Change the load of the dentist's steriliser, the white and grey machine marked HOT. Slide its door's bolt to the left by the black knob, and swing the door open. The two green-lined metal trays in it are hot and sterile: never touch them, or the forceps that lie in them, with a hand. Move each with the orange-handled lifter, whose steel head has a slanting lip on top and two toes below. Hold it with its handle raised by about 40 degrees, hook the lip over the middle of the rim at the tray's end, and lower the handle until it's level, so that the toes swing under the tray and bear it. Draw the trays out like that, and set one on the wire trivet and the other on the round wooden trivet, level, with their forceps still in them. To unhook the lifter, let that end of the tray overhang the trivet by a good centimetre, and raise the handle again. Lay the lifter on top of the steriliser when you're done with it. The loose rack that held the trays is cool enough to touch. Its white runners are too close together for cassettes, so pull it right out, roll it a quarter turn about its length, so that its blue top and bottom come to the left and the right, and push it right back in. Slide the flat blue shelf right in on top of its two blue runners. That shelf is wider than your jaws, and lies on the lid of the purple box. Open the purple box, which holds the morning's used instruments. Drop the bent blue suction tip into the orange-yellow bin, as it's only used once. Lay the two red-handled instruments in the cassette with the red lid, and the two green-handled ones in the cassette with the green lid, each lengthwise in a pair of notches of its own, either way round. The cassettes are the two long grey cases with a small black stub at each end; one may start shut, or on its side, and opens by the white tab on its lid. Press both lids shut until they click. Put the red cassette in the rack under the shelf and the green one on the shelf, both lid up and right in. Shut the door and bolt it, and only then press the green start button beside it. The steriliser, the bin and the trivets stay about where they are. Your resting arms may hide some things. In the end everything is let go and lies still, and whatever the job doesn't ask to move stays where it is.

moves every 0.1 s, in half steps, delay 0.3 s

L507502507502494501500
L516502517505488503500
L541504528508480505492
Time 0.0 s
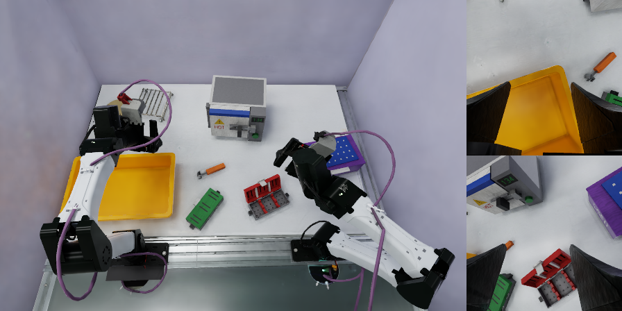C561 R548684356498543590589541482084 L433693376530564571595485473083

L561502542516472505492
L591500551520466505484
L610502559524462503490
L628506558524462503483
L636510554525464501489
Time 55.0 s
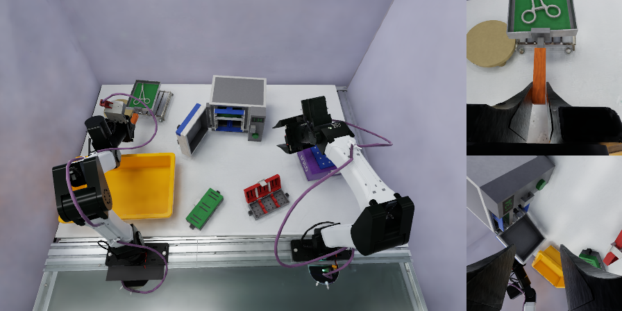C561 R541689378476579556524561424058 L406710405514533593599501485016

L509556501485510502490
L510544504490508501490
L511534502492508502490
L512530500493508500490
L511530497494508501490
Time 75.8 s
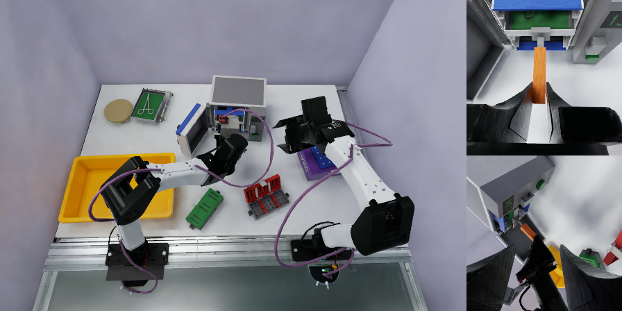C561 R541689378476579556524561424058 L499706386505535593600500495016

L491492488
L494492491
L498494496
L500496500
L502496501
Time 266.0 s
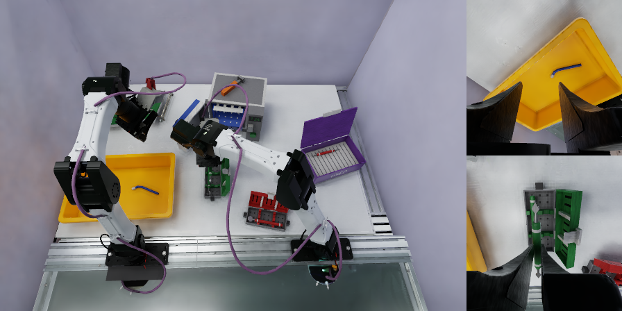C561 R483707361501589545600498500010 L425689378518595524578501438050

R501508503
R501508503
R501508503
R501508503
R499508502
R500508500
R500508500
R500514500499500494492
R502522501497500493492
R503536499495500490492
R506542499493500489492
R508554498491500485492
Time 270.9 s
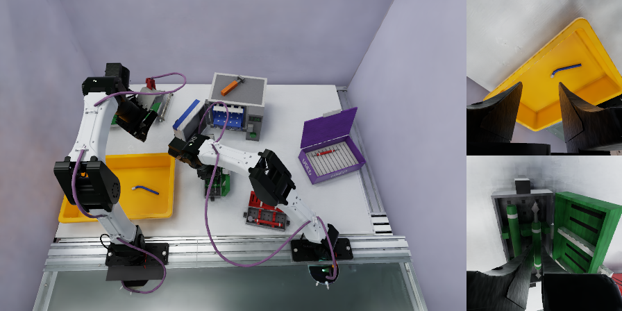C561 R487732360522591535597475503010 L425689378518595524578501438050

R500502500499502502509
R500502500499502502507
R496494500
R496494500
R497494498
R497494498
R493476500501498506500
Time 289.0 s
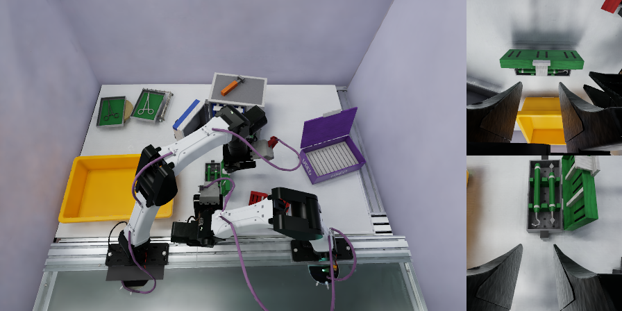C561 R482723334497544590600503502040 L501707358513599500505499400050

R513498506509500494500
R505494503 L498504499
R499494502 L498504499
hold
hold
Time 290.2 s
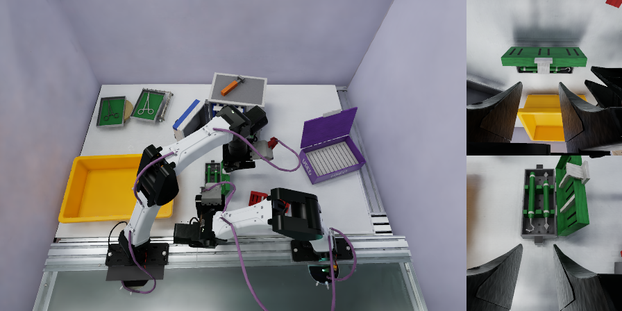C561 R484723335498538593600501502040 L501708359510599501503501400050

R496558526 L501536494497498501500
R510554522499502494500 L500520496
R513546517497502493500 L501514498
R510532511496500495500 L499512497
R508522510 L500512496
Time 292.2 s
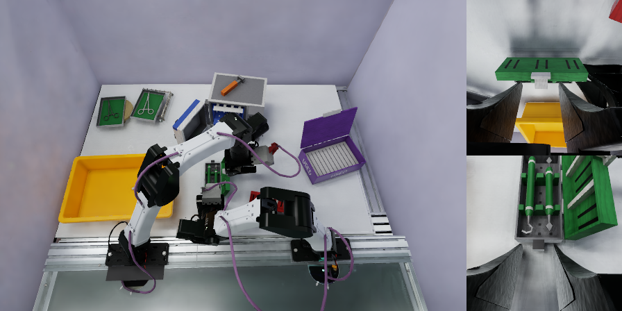C561 R484733339497539592600500503040 L502714358510600501503500400050

R500498500502500501475
R500498500500500500487
R500498500500502500487 L502504501
R500496500502502501487 L503508502501500498500
L505514503
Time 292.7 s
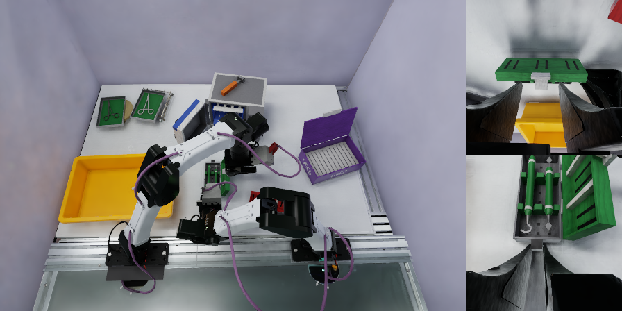C561 R484734339497539592600500503014 L502714358510599500503500400050

L508520505
L508516505
L507516504
R497496501 L505512503
R497496501 L505506503
R494496501 L508500505
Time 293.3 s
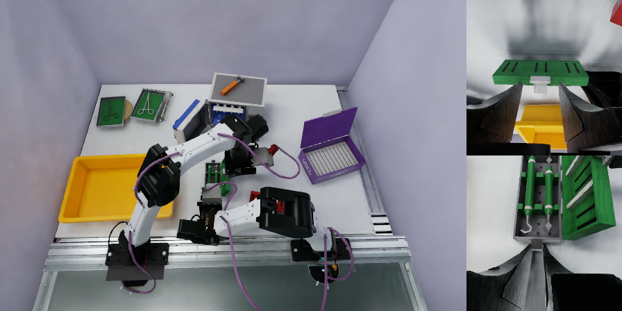C561 R484734339498539592600500503014 L502717358510600500503500400050

R494496501 L507498504
R494496501 L505498503
R496496502 L505498503
R497498501 L505498503
R497498501 L503498502
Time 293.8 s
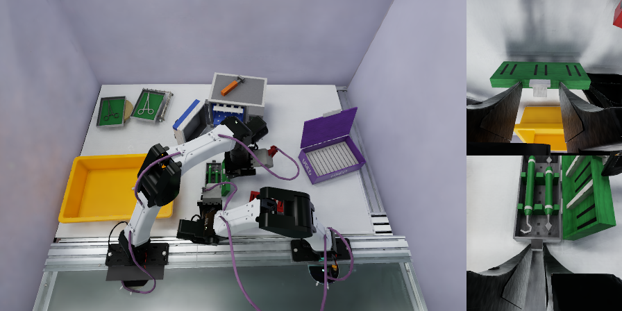C561 R484734339498539592600500502014 L502718358510600500503500400050

R497498501
R497498501
R496496502
R497498501
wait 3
L500498500500500500495
L500498500500500500495
L500498500500500500495
L500498500500500500495
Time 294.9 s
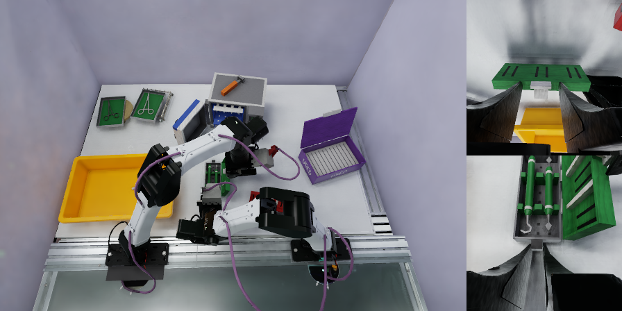C561 R484734339498539592600500502014 L502718358511599500503500400049

L500498500500500500495
L500498500500500500495
L500498500500500500495
L500498500500500500495
L500498500500500500495
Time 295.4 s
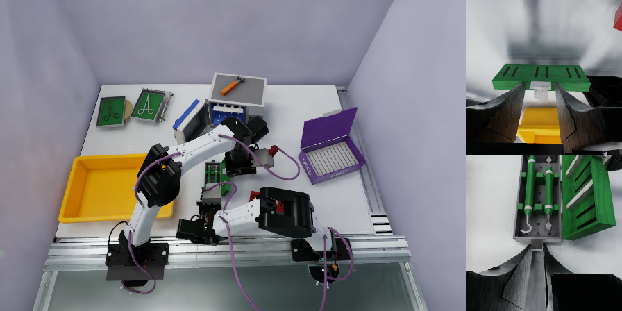C561 R484733339498539592600501502014 L502718358511599500503500400040

L500498500500500500495
L500498500500500500495
L500498500500500500495
L500498500500500500495
L500498500500500500495
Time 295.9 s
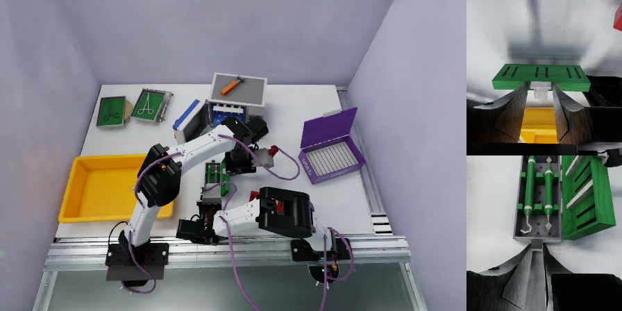C561 R484733339498539592600501502014 L502718358511599500503500400033

L501498503502500501495
L501498503502500501495
L501498503502500501495
L499494502500502496508
L499492502502504489500
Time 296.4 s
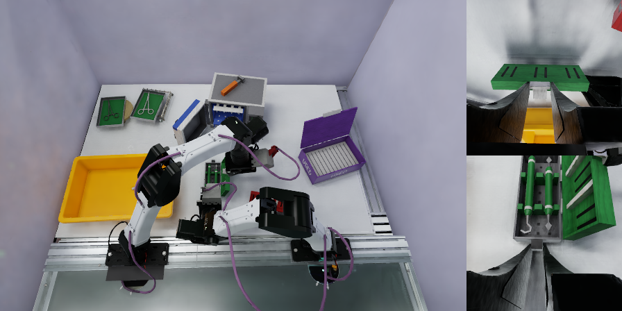C561 R484733339498538592600501502014 L502718357511599500503500400028

L493486503501508479500
L491478499501510468500
L480474502501512456500
L469474504501512449500
R499504497 L458482507501512444500
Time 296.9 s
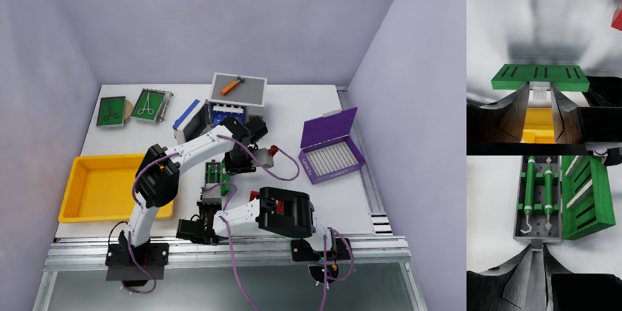C561 R484733340498537593600501501014 L502717358516599502502501400028

R499506497 L451490507503512443500
R499506497 L448506508504512444500
R499506497 L450518509505512447500
R500506496 L448536508505510461500
R500504496 L445550508505506473500
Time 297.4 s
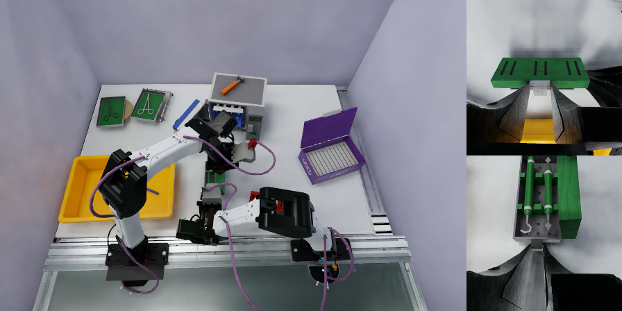C561 R484733340498536593600501501014 L493714358541591501501501400028

L452558505504504486500
L457558504503502495500
L472552499
L479546496502504501500
L486536496
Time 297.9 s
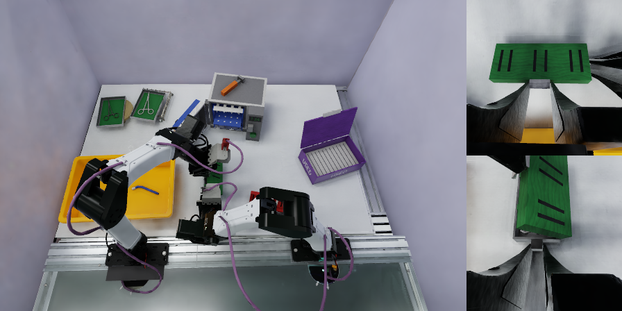C561 R484733339498538592600501502014 L481720357558582501502500400028

L490528496
L492524497
L492524497
L492524497
L492524497
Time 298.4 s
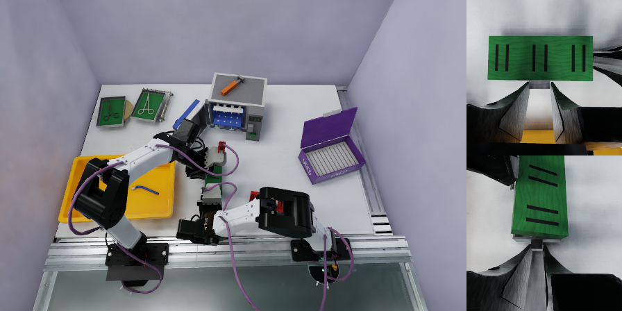C561 R484733339498538592600500502014 L479723357557582502502500400028

L495520497
L497514498
L499510497
L499508497
L499506497
L501506498
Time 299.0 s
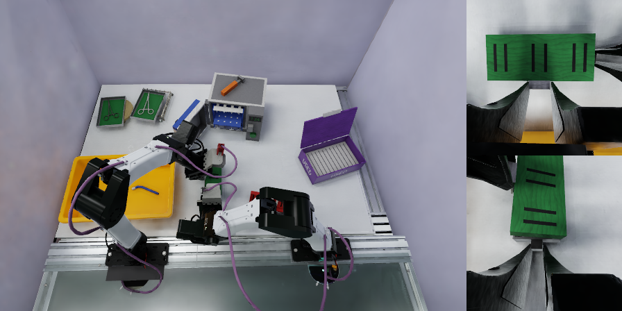C561 R484733339498538592600500502014 L478725357557582502501502400028

L502504497
hold
hold
hold
hold
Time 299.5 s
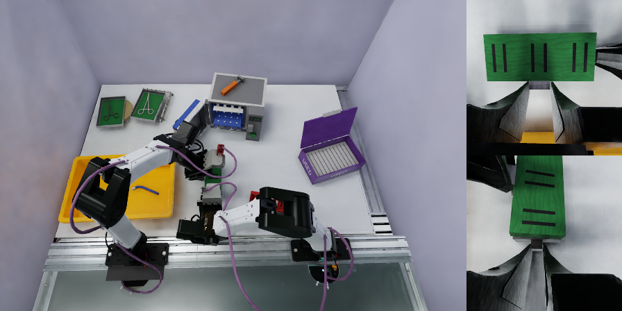C561 R484733339498538592600500502014 L478726357557582501500501400028

hold
hold
hold
L501498498498500499490
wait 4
L503504499
L503508502
L502516504501500498490
L503524507
L502530504
L501536503
L498538499
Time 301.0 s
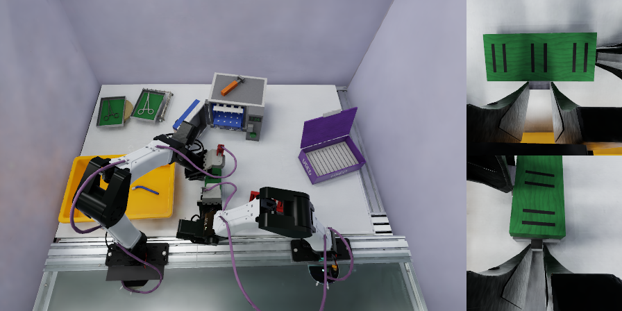C561 R484733340499538592600500501014 L478727357557582502501502400028

L496536495497500501490
R497498498 L496534495
R497498498 L498528496
R497498498 L498524496
R496498500 L498524496
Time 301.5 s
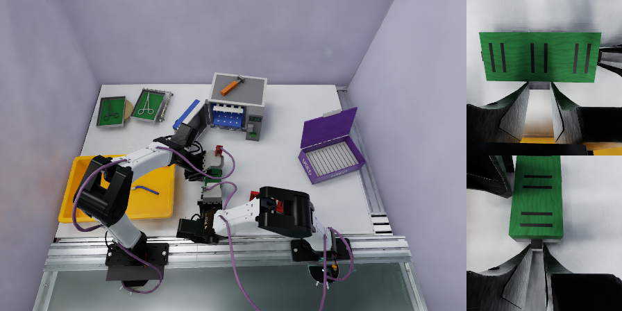C561 R485734340499538592600500501014 L477729358559581502502501400028

R497498498 L498524496
R497498498 L498524496
R496498500 L498524496
R497498498 L498524496
R497498498 L498524496
L498524496
L498524496
L498524496
L498524496
L498524496498502503517
L498524496498502503517
L498524496498502503515
L504508500
R502500504 L507494507
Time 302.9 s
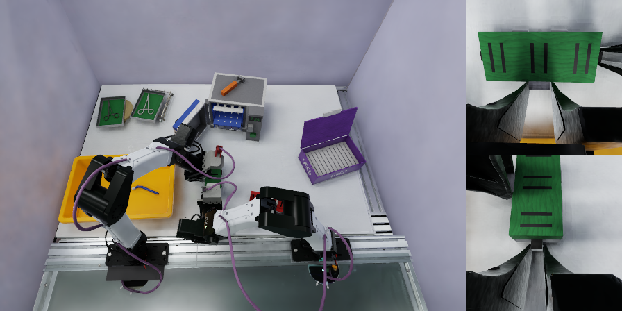C561 R484733340499538592600500501014 L477731358558581501502500400035

R502500504 L509492508507502497500
R502500504 L509492508507502497500
R502500504 L502476501503502499500
R502500504 L495460492497502501500
R502500504 L484428483493502503500
R502500504 L474396474491502504500
R505502503 L476368485496500495500
R511504502497500493490 L481358493500496488500
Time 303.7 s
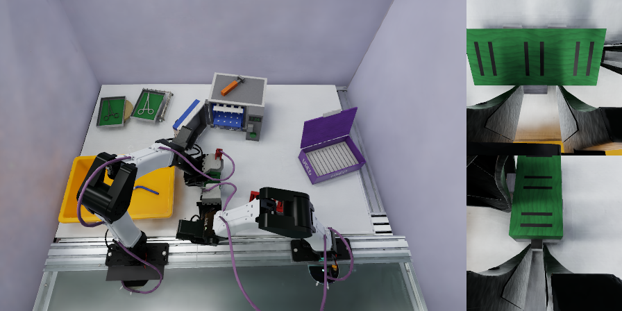C561 R484733339498538592600501502014 L476733356556583498502497400044

R513506498496500491490 L492366521505482465500
R514508497496498491490 L494380551511468448500
R509492496496498495490 L484380563513458426500
R506478499497498501490 L479368572516454409500
R503452502497500505490 L457376546515462411500
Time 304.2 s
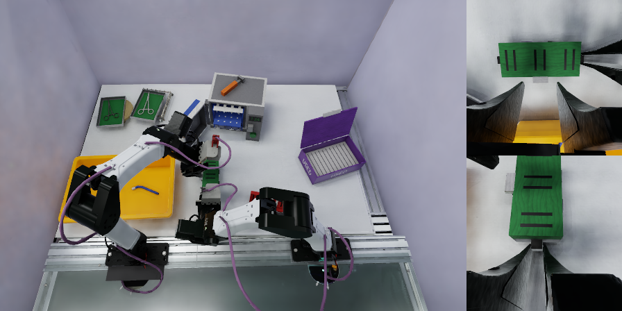C561 R482733340497537593600504502014 L477712358565576502502501400044

R501430503496500510490 L446378530517470419500
R517418515493502503490 L443416509511476444500
R527414529490506494490 L446452497504480467500
R546410547486510484490 L463474496499486483500
R560408559484512473490 L475488499495490492500
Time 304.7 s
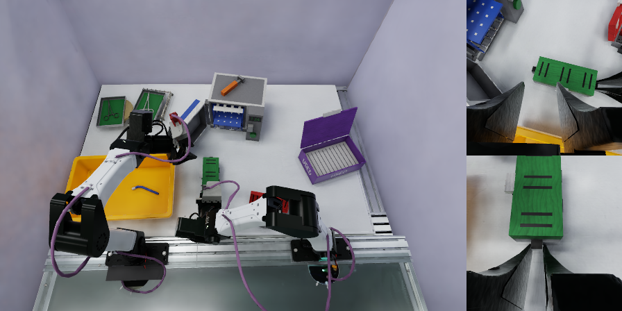C561 R482726340496537593600507502014 L470694367589536528529503404044

R562412560484512473490 L482494503495490497500
R559414557484512476490 L483498504496490500500
R539432550486508484490 L482502503494488501500
R525446546489504491490 L482502503494488501500
R512466545493500496490 L483502504494490501500
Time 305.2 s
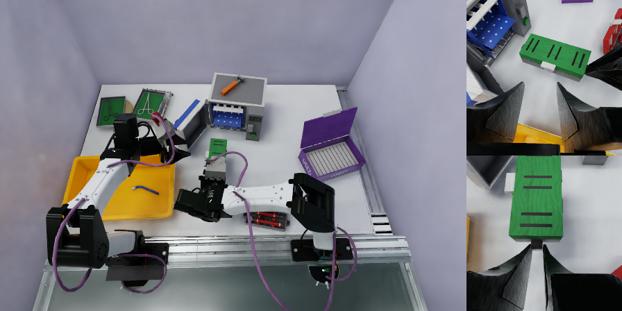C561 R489706352507542591600503491014 L467689366592524531532503405044

R503478549496498500490 L485502505496492502500
R499486547 L491506504496494502500
R496488545499496506490 L495506504496496502500
R496492533499498506490 L496504502
R498496522 L499504502
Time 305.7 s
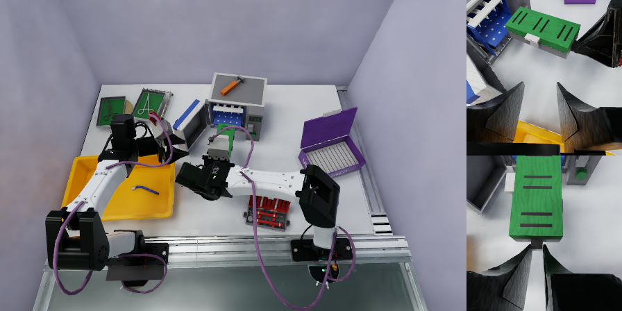C561 R493700361512544589599498487014 L465689366591524534534502406044

R498498511
R497498505
hold
hold
hold
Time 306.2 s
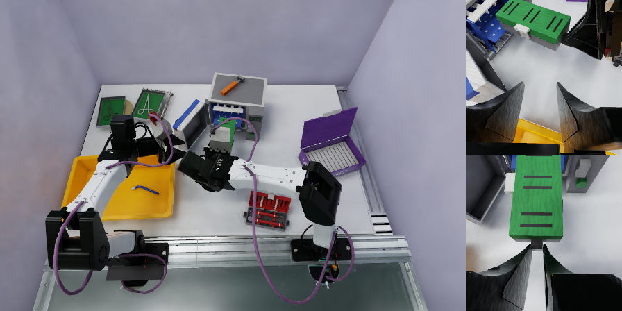C561 R493699366512544589599499487014 L464690366590526535536500407044

hold
hold
hold
hold
hold
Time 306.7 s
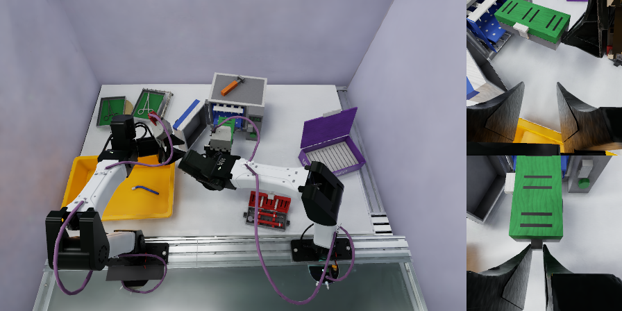C561 R493699366511545589599501488014 L464690366590526535536500407044

hold
R499502506
R497504512
R495508523
R495512530503500499490
R494520532
R495528530
R495536523
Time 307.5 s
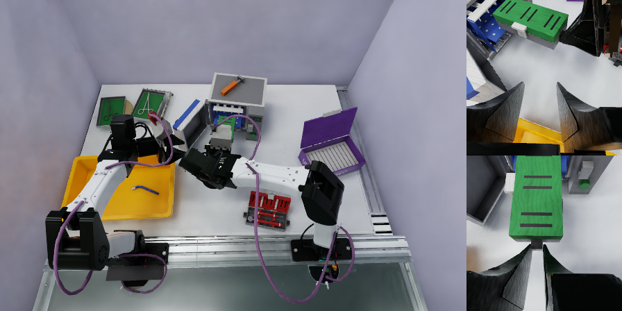C561 R493698369511545589599502487014 L464690366590526535536500407044

R494538517
R494542510
R496542507496500495490
R495536504
R495530504
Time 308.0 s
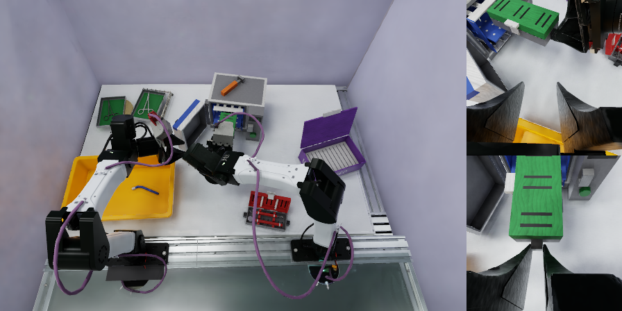C561 R494701372511544589599502487014 L464690366590526535536500407044

R493530503
R493528503
R493528503
R494524501
R494512501
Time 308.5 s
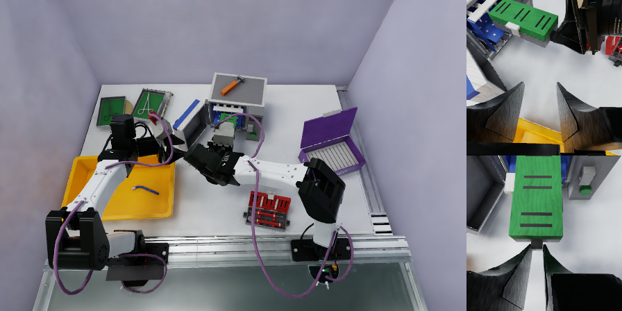C561 R495702373511544589599502487014 L464690367590526535536500407044

R497502501
R497500501
hold
hold
hold
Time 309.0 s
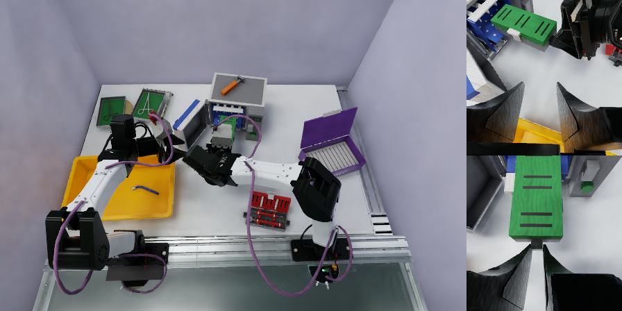C561 R494705373512545589599500487014 L464690367590526535536500407044

R496500507
R496500514500498500490
R499498525
R502498532
R504496531
R503496525
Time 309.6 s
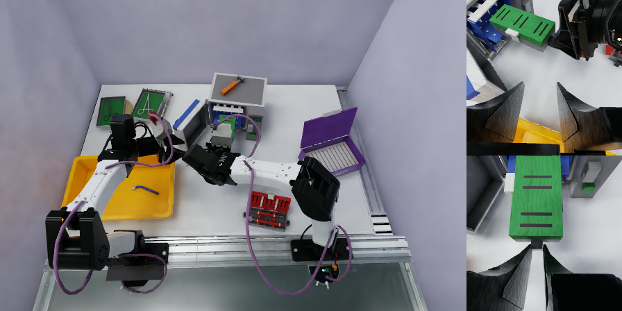C561 R494705374512544589599501487014 L464690367590526535536500407044

R500496514
R496496507
R494496501
R494496501
R494496501
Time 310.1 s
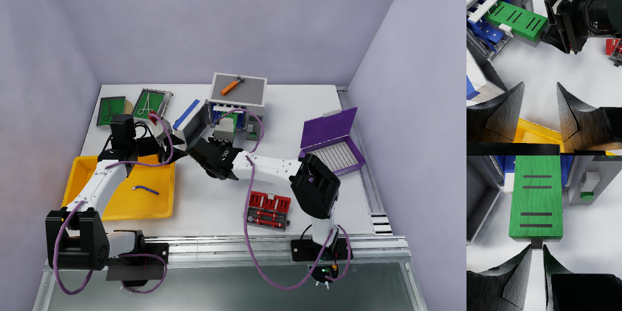C561 R495706379513545589599500486014 L464690367590526535536500407044

R494496501
R496496500
R496496500
hold
hold
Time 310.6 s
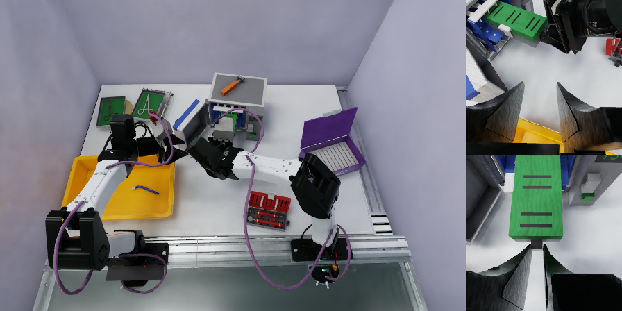C561 R495705379512545589599500487014 L464690367590526535536500407044

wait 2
R499498506
R498498515
R498496529
R499498539
R503498549504500500490
